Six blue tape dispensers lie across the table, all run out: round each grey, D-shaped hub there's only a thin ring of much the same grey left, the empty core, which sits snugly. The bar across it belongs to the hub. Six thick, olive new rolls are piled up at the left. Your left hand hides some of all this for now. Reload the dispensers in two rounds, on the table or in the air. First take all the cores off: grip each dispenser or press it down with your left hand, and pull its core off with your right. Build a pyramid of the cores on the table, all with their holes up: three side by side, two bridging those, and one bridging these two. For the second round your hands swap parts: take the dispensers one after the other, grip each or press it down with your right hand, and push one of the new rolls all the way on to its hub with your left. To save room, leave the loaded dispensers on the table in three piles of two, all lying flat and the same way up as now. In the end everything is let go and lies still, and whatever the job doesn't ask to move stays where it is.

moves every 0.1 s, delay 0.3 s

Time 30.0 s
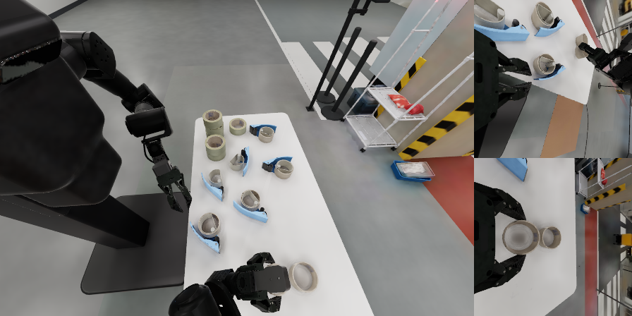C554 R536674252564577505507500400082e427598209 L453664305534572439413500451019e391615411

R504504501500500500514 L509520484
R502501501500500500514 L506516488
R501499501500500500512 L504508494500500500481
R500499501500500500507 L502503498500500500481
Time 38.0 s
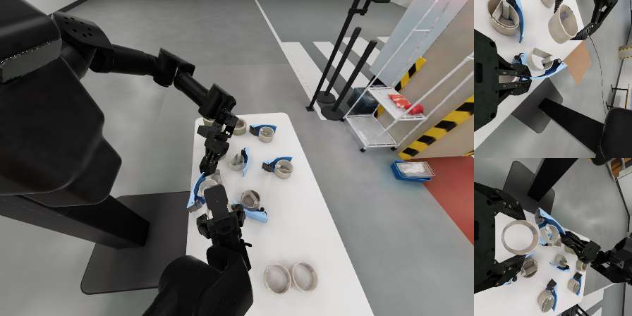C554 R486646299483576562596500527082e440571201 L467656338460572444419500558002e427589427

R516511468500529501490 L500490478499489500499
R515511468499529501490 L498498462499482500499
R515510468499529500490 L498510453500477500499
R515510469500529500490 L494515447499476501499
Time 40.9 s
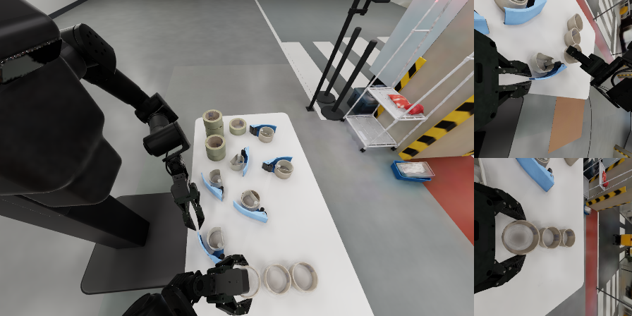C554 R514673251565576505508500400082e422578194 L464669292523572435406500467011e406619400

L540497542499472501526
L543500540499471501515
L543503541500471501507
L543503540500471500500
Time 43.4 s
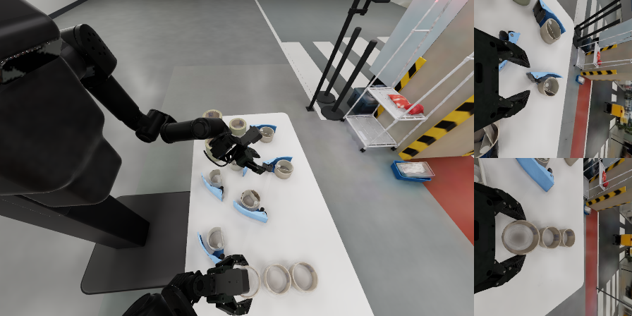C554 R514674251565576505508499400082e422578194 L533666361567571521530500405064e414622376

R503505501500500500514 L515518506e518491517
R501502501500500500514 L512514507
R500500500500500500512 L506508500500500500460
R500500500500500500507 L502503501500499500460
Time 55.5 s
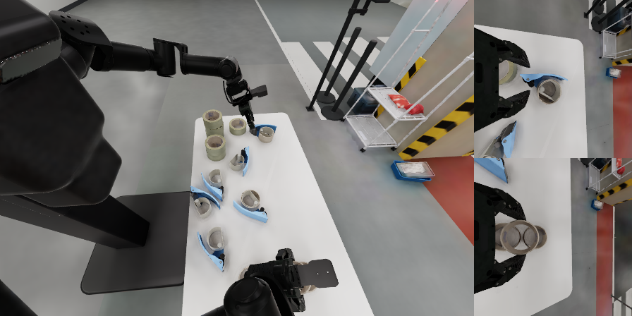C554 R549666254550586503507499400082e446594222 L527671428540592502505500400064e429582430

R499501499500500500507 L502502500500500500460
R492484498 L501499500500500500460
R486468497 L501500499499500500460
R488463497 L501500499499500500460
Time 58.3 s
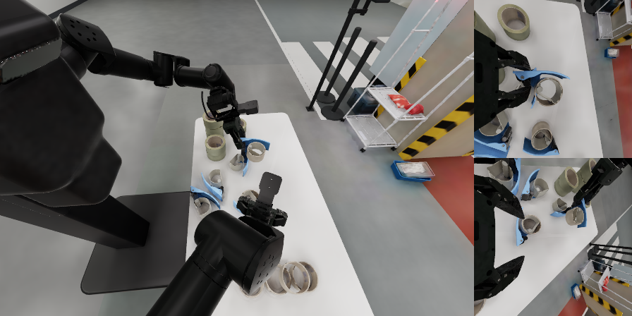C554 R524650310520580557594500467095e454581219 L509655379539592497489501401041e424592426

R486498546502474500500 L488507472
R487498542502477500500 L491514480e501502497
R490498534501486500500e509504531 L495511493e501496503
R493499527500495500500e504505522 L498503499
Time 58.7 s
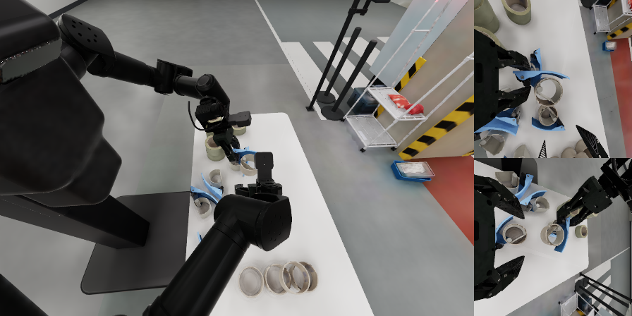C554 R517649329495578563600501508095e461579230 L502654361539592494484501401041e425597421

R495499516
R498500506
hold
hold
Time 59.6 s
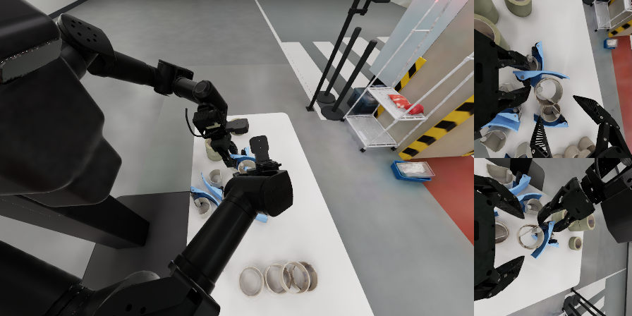C554 R514650343485577563597500523095e465581243 L501657358539592494484501401041e426597421

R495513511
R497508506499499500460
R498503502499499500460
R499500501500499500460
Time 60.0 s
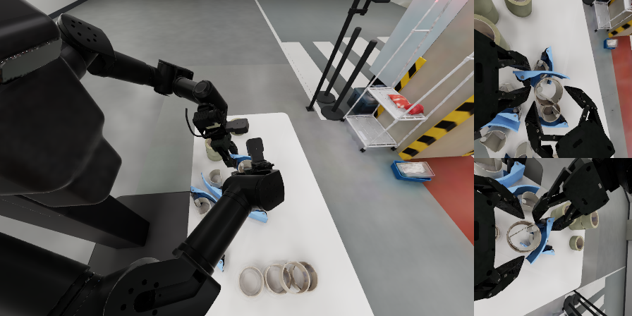C554 R512658349486576563597499522095e464585248 L501657358539592494484501401041e426597421

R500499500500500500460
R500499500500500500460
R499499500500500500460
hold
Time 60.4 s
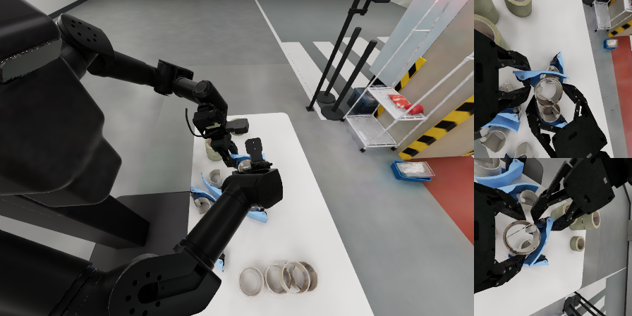C554 R512659350486577563597500523082e464586250 L501657358539592494484501401041e426597421

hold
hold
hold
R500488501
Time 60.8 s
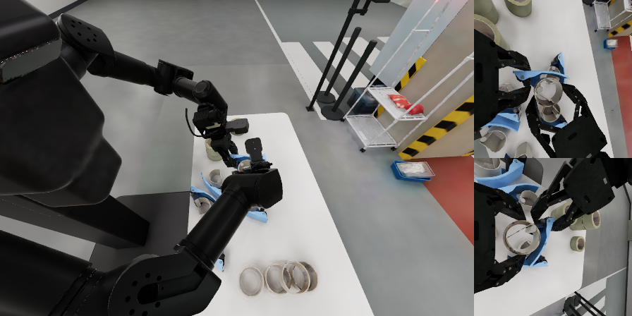C554 R511659350486577563597500523082e465585249 L501657358539592494484501401041e426597421

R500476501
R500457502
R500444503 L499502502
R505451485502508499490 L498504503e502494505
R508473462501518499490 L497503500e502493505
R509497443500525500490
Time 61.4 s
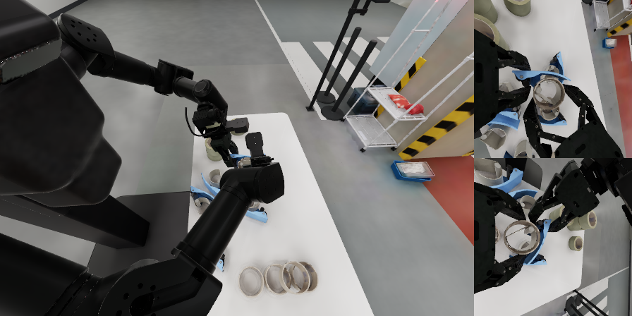C554 R511650349485577562598501522082e465582245 L501656357540591493483500401041e426597421

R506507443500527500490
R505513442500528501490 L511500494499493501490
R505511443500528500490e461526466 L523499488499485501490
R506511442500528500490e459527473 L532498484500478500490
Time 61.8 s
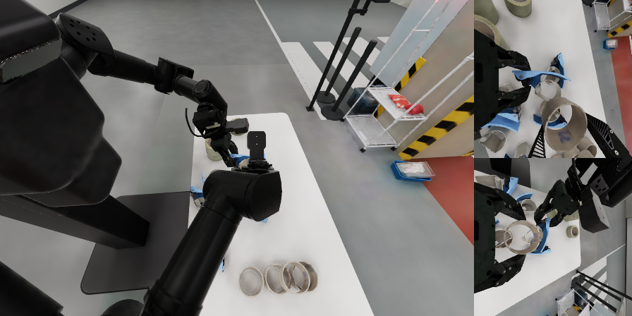C554 R514640335504576564600499495082e460581231 L501657358539592494484501401041e427596421

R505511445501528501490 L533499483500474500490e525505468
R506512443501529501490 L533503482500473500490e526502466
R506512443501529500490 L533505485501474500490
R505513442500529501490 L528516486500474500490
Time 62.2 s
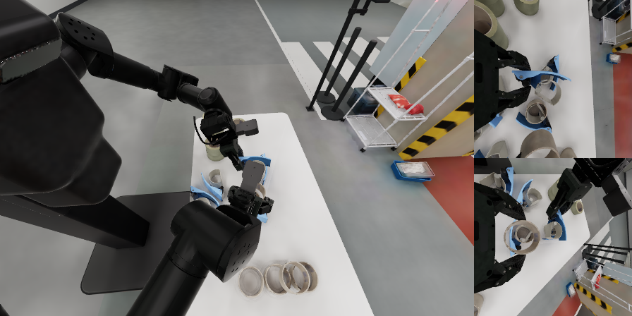C554 R517644312529577558590499456082e446590218 L510656353539592503508500400041e432599412

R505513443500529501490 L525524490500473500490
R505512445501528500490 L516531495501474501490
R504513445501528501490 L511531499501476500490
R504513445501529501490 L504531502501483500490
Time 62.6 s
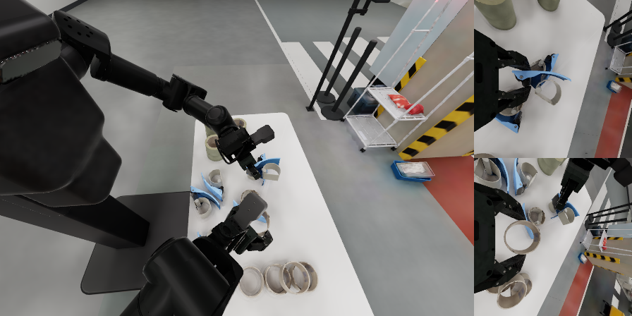C554 R520649289550576541564499423082e431599213 L522660346535592516545499411041e441601397

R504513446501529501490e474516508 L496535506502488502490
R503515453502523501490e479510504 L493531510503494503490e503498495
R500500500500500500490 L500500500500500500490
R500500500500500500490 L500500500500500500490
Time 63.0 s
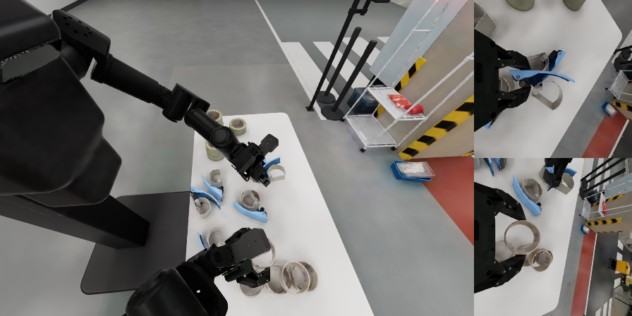C554 R523653267563576518529499404082e419607215 L527668341531592523567496426041e444602385

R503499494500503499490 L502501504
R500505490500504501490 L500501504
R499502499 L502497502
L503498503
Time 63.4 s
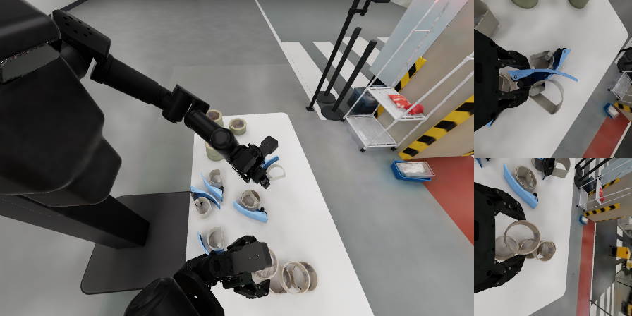C554 R524653262564576512519499402082e416608216 L527669340530593523569496427041e444602383

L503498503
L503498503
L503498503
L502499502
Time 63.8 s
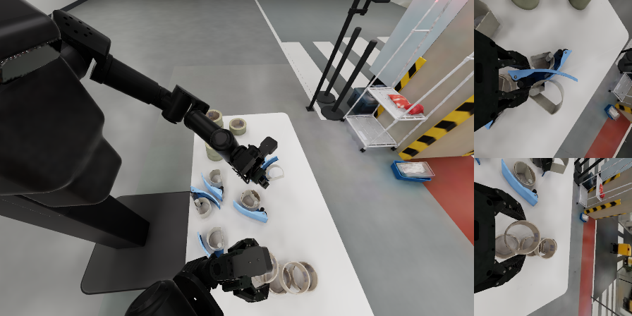C554 R524654260564576511517500401082e416609216 L526670340529593523569496428041e444602383

hold
hold
hold
hold
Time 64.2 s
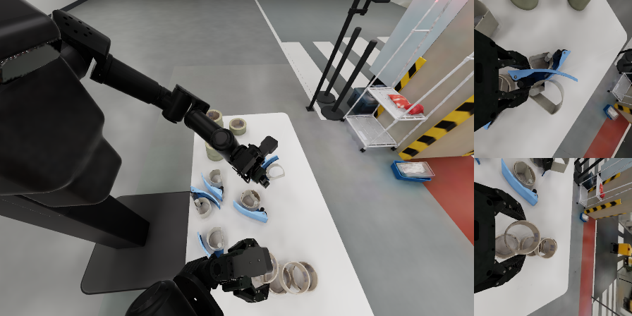C554 R524654260564576511517500401082e415609216 L527669341530593523569496428041e445601384

R500505487500503500490 L500482500
R501510473500507500490 L500465500
R499519475500507501490 L503454511500512500490
R498523485500506502490 L500457522499524502490
R497516495500503502490 L497467536497528504490e497461559
R497507501 L497473541497529504490e495457554
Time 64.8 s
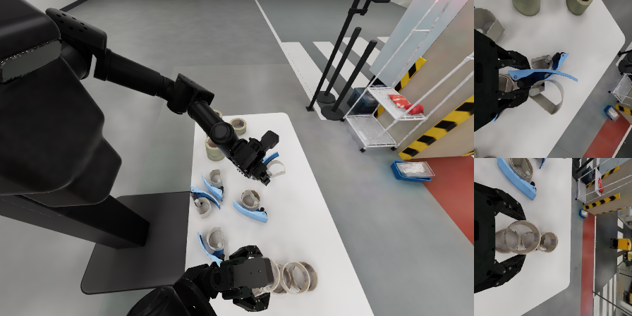C554 R525656254565576507511500401082e414609216 L526661341529593521567496426041e449593391

R499502501 L496480552499529504490
R499502501 L494484554499529505490
R499502501 L494487559500528506490
R499501501 L495489559501527506490
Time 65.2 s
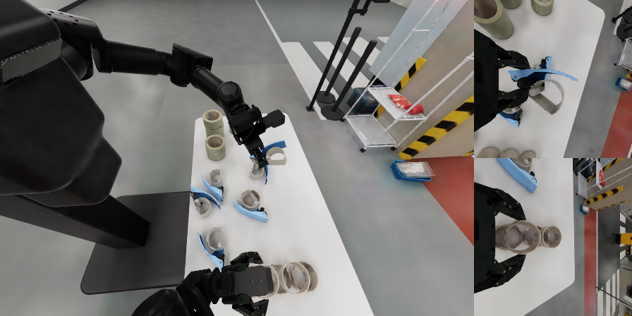C554 R525661251564577504507500400082e412609216 L524649355529596505532495405041e449578412

L495491557502527506490
L495490554502527506490
L495490547503527506490
L494490543503529506490
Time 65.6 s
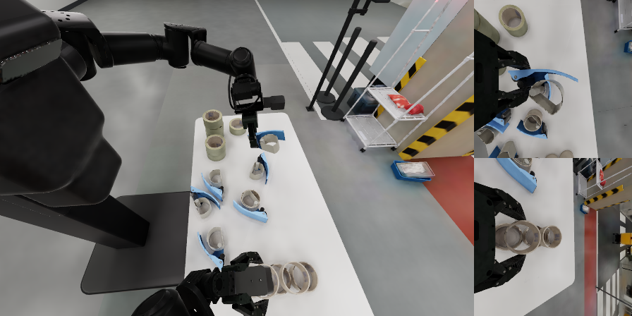C554 R525661251564577504507500400082e412609216 L521645376520598493489495401041e448566420

L491494540504533507490e499458506
L488495545506538508490e495455509
L486501546508543509490e495460508
L482507543510546510490e494469507
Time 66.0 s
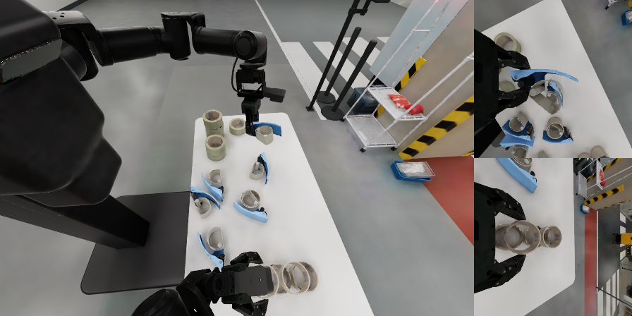C554 R524661251564577504507500400082e412609216 L520643390512599489459495409041e450558419

L479517533511547510490e497481503
L480525522511543509490e500492500
L487531506509534506490
L497530494507530503490
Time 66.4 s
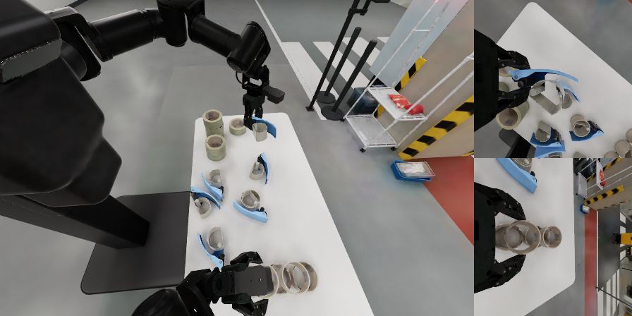C554 R524661251564577504507500400082e412609216 L520644400503600493424498436041e449549421

L497533489507529502490
L496535489507529502490
L497537489506528501490
L498537491506526500490
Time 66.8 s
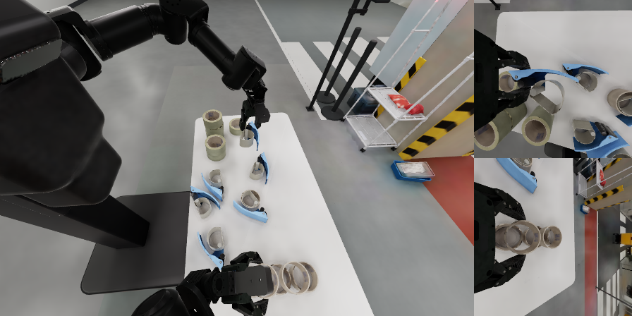C554 R524661251564577504507500400082e412609216 L517655402496600506402497481041e451548419

L498533497504515500490
L498528499502505501490
L501515502
L501506501e499508501
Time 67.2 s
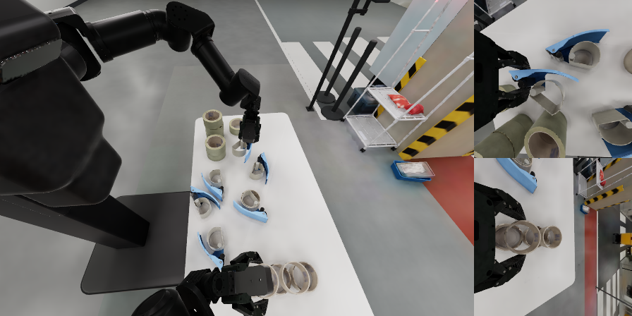C554 R524661251564577504507500400082e412609216 L516669397500599515402497518041e454553415

L502501501e498504503
hold
hold
hold
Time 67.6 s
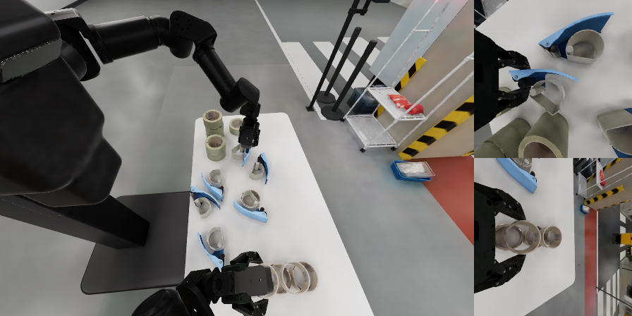C554 R524661251564577504507500400082e412609216 L516674397499599516402496521041e455557413

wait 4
R503507501 L498508498
R506513502 L496516495500500499490
R507513501 L496518496
R507509501 L497515498
R505504500500500499514 L500507500500500500517
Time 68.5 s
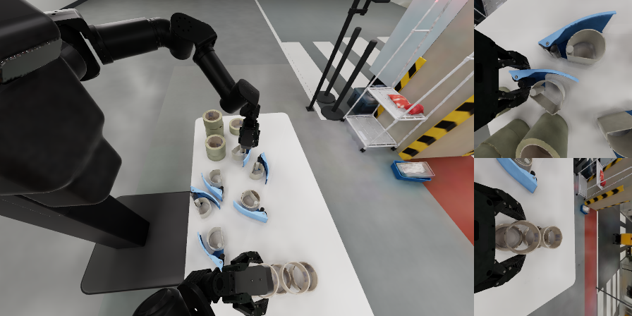C554 R525663252564577504507500400082e412609217 L516676397500599516402497520041e455558412

R502501500500500499514 L499502499500500500517
R501500500500500500512 L499501499500501500515
R501500499500500500507 L499501499500501500507
R495489499 L498491498
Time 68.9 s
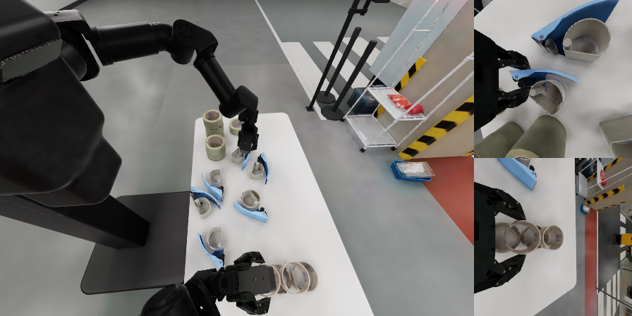C554 R527666252564577505507500400085e413610217 L516680396500599517402497520045e455561411

R489478498 L498481496
R486472497 L500468495
R486472496 L499461494
R489477497 L494464474494492500500
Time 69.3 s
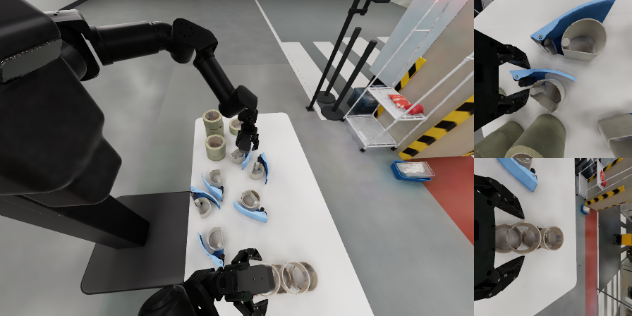C554 R525664253563577505508500400095e413610217 L515678396501599517402497520056e455559412

R492482497 L489469455489484501500
R496491498 L485481440485480500460
R499497498 L486490437484478498460e497518503
L481497435484478498468e496528503
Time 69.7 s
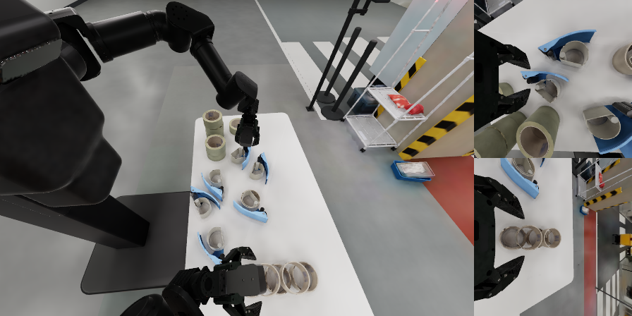C554 R520654252564577505508500400095e410609215 L513665389499599512401497512056e454553415

L481497433484478498487
L482495433484479496500
L482495434485479495500
L480495436485479494500
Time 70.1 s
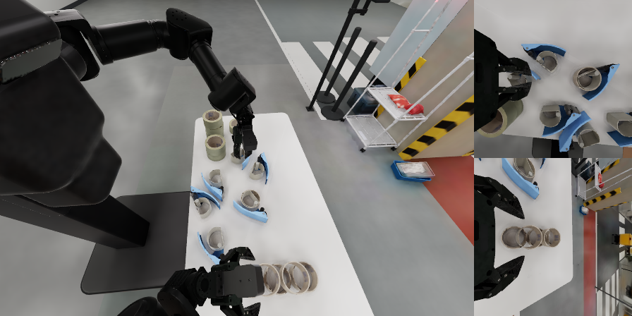C554 R519653252564577505507500400095e409609215 L507661364502600490402500480019e452559415

L481495436485479493500
L482499443487481494500
L484502449489483495500
Re501497496 L488510465493491498500e490523490
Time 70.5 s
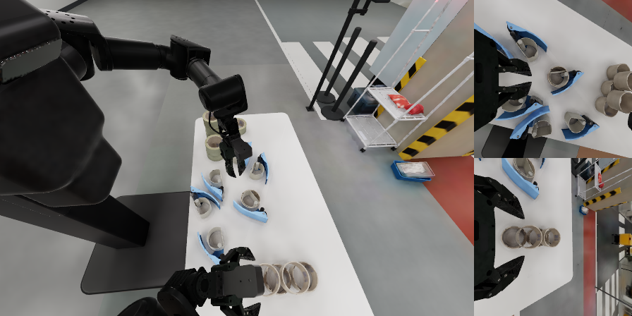C554 R519653251564577505507500400095e409609215 L501660340517595474413502451017e449577413

Re501496495 L492515479497497499500e497508495
L497510493
L498504498
hold
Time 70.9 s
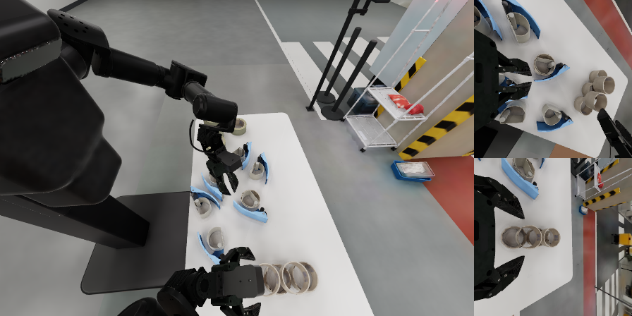C554 R519653251564577505507500400095e409609215 L496662322529590467424500435017e443593408

hold
hold
hold
hold
L503512496500499501500
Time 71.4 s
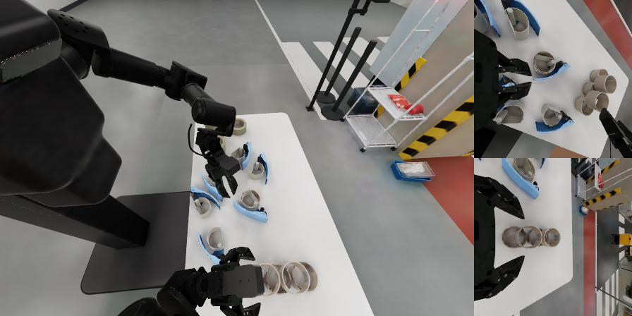C554 R519653251564577505507500400095e409608214 L496663321529590467424501435017e443593407

L506523491
L505527489
L505524491
L504519494
L503515495
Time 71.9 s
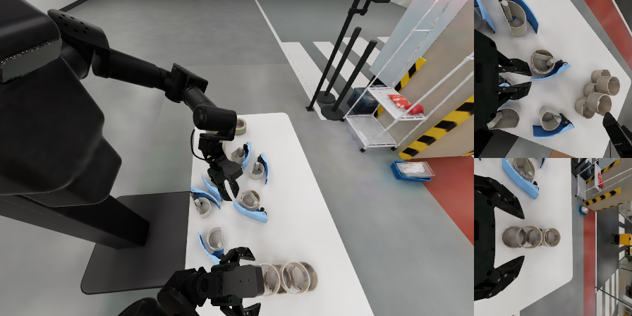C554 R519653251564577505507500400095e409608214 L498669319529590467425501434017e443594405

L501508497499500500483
L500503499499500500483
L499501500500500500489
hold
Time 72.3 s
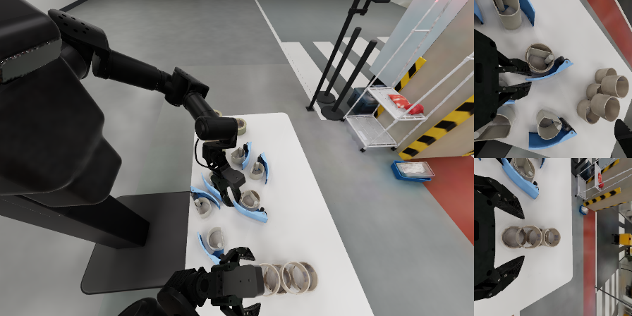C554 R519653251564577505507500400095e409608214 L500676317529590467425500434015e444596402

hold
hold
hold
hold
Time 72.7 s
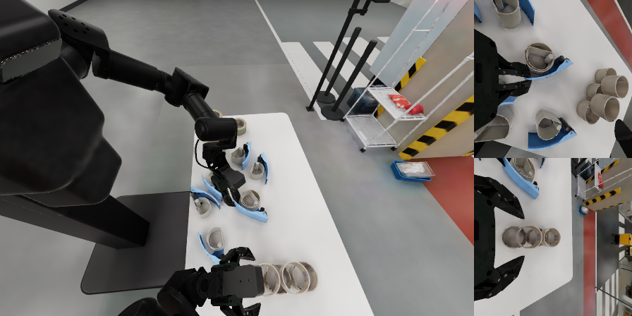C554 R519653251564577505507500400095e409608213 L500676316529590467425500434005e443596402

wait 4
R495499514500492500500 L499496500
R490498527500484500500 L499492500
R488497532499477500500 L498480505500511500496
R489497531499473500500 L498470511499521499496
R489496529499471499500 L500468519500527497495
R489496528499471499500 L494474521500530498495
R488498528498471499500 L491478524500530498495
